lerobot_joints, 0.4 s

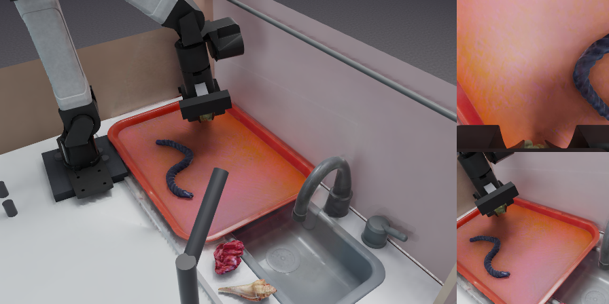R joints -9 84 47 -44 2 97, 270 -7 44, 14 -6 -99, -95 28 -15, 22. Camera -44 -704 557, 36 69 -63, 88 -47 0
{"j1.pos": -9.2, "j2.pos": 84.4, "j3.pos": 47.0, "j4.pos": -44.1, "j5.pos": 2.3, "j6.pos": 97.2, "grip.pos": 30}

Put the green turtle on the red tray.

{"j1.pos": -8.7, "j2.pos": 87.1, "j3.pos": 46.8, "j4.pos": -43.8, "j5.pos": 2.4, "j6.pos": 97.1, "grip.pos": 16}
